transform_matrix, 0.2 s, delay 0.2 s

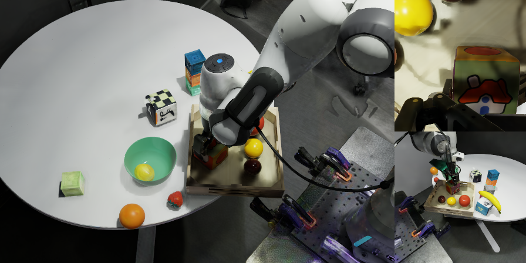R 482 72 87, 0 1 -100, 1 100 1, 87. Camera 85 590 1110, 37 -42 -83, -75 -66 0
matrix: -1.000 0.011 -0.001 0.482 0.011 1.000 0.008 0.072 0.001 0.008 -1.000 0.087; gripper: 0.087

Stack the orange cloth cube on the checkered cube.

matrix: -1.000 0.020 0.000 0.490 0.020 1.000 0.004 0.071 0.000 0.004 -1.000 0.063; gripper: 0.088
